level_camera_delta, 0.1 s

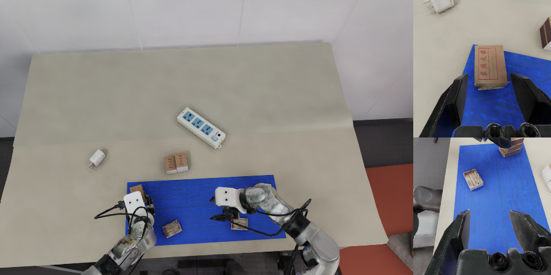R 26 923 221, -77 64 -6, -6 2 100, 46. L -198 973 263, -26 62 74, 95 1 32, 50. Camera 1020, 1 90 44, 100 -1 0

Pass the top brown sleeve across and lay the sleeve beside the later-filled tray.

R493494504502499499502 L501500501500500500501
